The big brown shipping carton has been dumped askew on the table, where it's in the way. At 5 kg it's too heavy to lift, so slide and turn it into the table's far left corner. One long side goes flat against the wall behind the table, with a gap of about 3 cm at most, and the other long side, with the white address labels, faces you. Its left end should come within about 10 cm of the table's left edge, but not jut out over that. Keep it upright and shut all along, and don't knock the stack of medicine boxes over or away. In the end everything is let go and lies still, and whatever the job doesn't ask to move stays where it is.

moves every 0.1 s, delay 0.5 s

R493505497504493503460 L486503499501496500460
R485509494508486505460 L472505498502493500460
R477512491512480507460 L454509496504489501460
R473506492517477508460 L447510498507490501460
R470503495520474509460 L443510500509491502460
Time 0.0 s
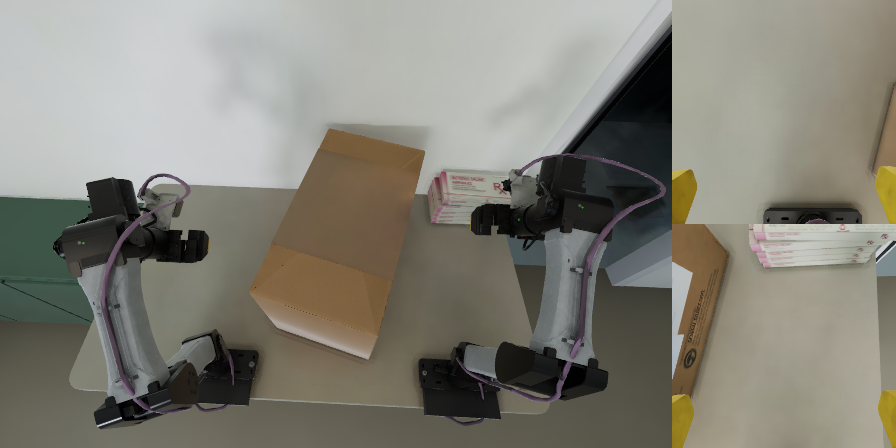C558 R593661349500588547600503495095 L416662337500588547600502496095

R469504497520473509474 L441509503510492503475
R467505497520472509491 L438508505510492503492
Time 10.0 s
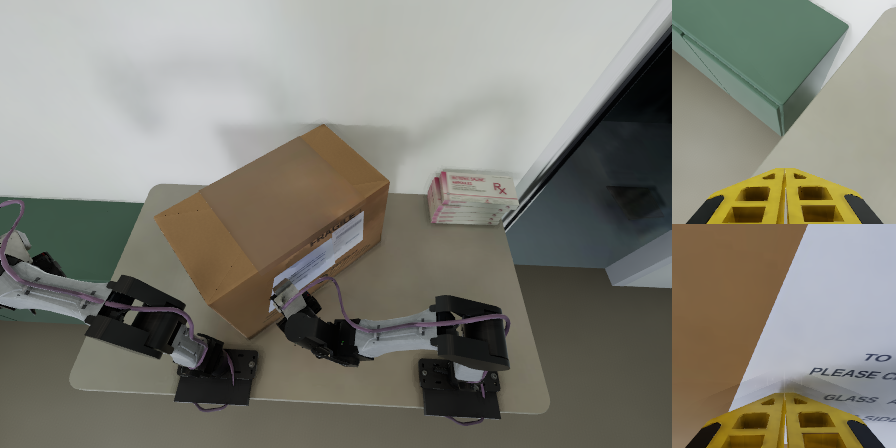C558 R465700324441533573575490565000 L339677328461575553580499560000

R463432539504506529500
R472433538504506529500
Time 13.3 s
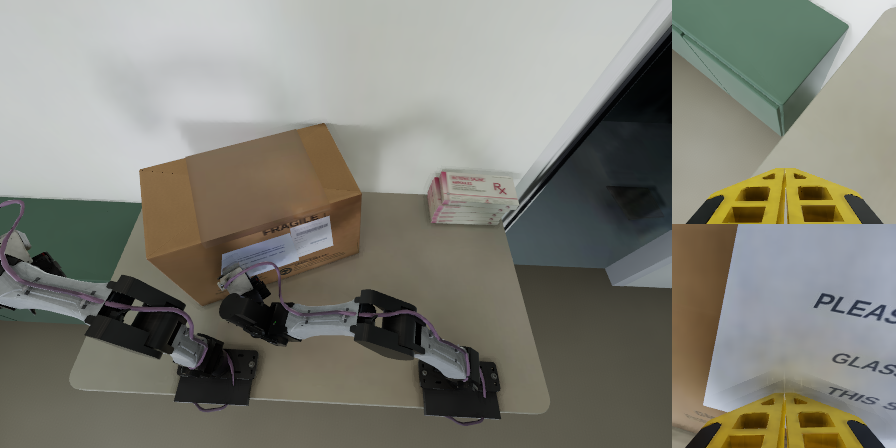C558 R435709339451534580582489556000 L339677328461575553580499560000

R503462561505511519500
R503462563505512519500
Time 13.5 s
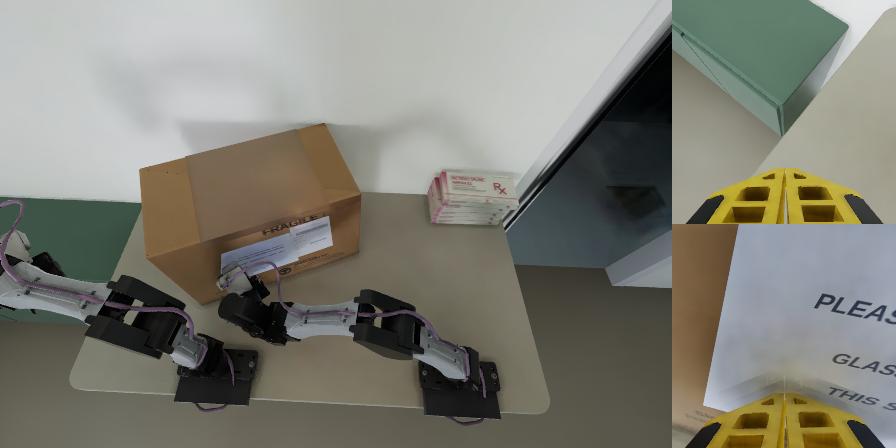C558 R434709340451534580583489555000 L339677328461575553580499560000

R505462560505511519500
R506462562505512518500
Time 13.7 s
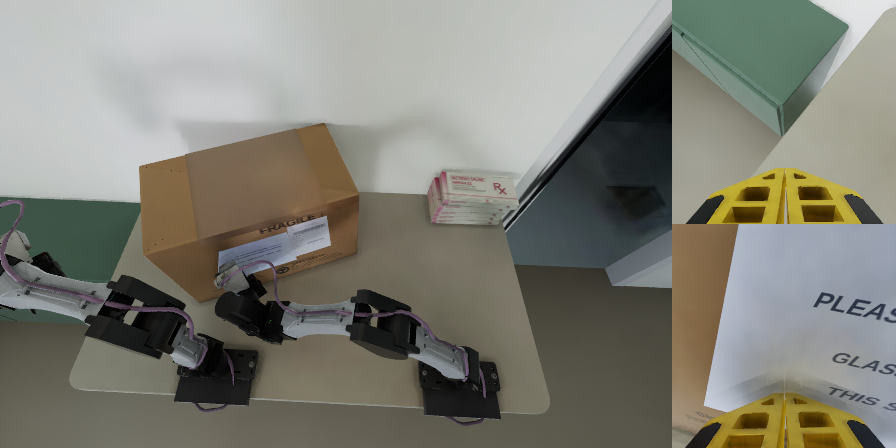C558 R433709341451533581583489554000 L339677328461575553580499560000

R507463562505512518500
R508462561505512518500
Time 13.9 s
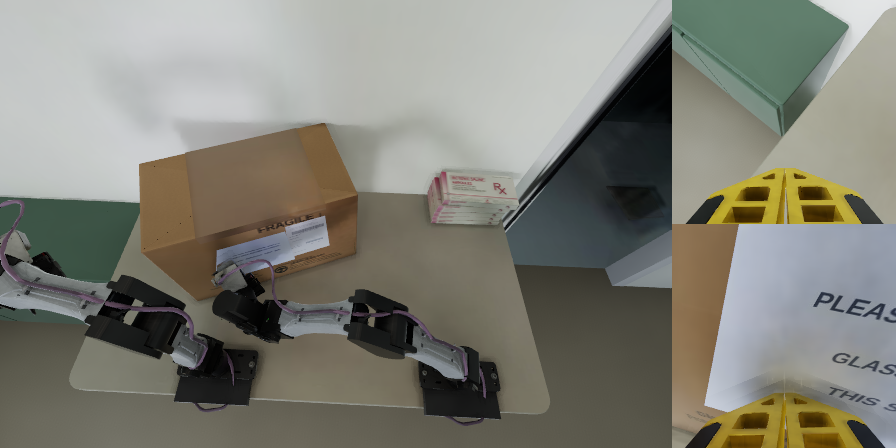C558 R431709342452533581584489554000 L339677328461575553580499560000

R509463562505512518500
R511464560505511518500
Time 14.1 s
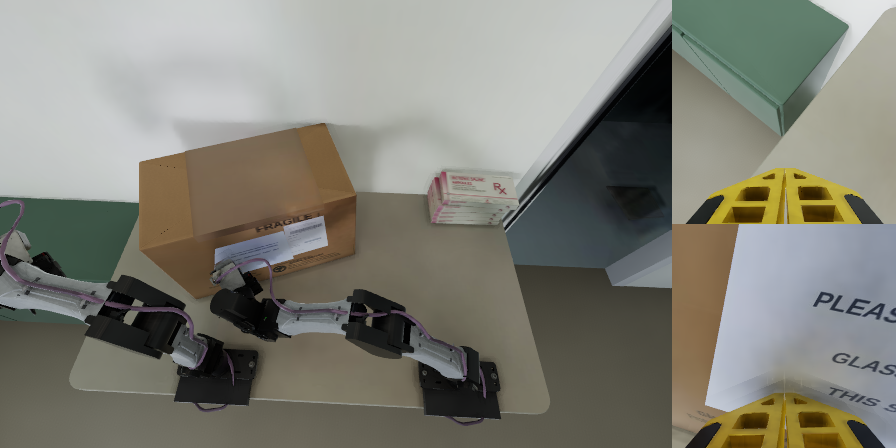C558 R430709343452533582584490553000 L339677328461575553580499560000

R511466562505512518500
R512468561505512518500
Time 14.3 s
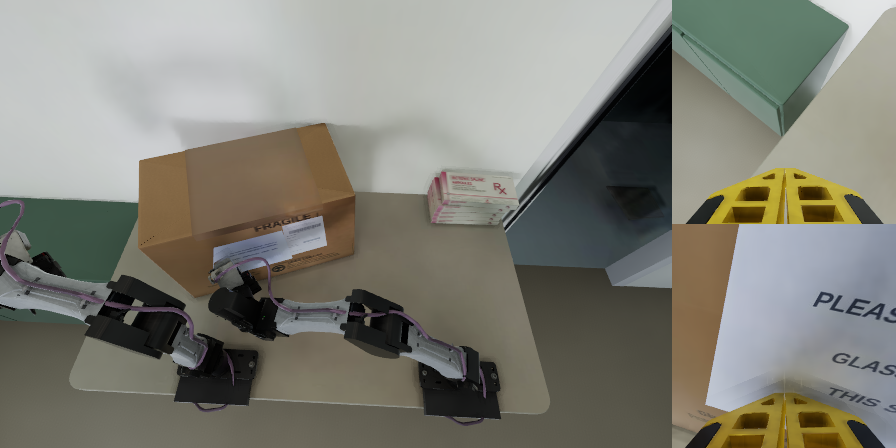C558 R429709344453533582584490553000 L339677328461575553580499560000

R511469564505512518500
R512469563505512517500
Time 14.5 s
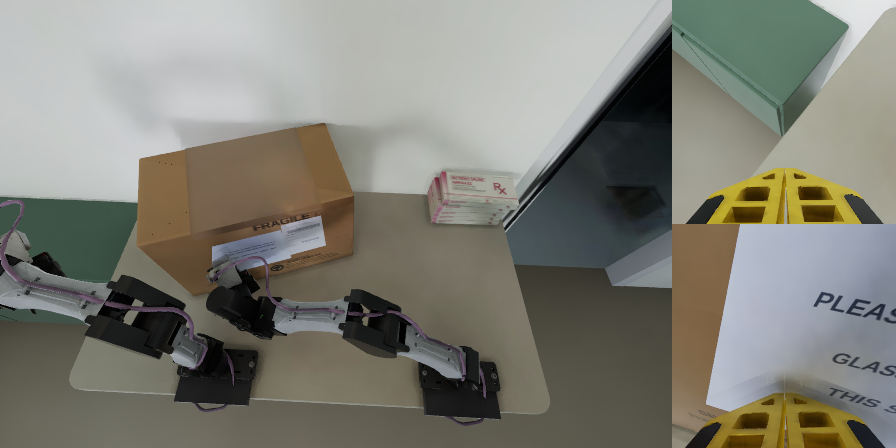C558 R428709344453533582585490552000 L339677328461575553580499560000

R513469563505512517500
R514471562505512517500
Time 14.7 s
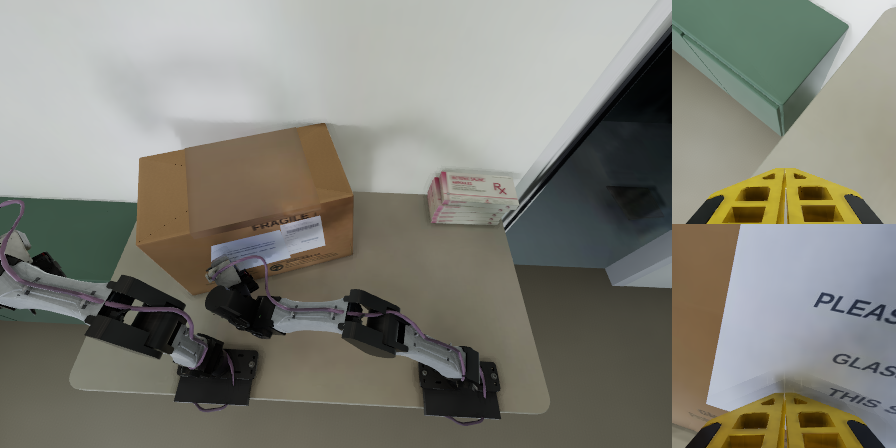C558 R427709345453533582585490552000 L339677328461575553580499560000

R515471561505511517500
R516470560505511517500
